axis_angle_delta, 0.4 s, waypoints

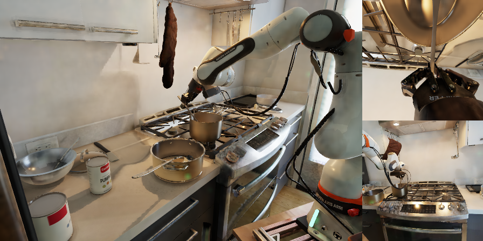R 649 300 193, 45 32 -83, -57 82 0, 16. Camera -367 687 481, 89 -33 -33, -34 -94 1

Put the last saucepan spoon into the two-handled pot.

position: 0.1 0.6 0.2; rotation: 0.46 -0.89 0.01 1.0; gripper: 0.1
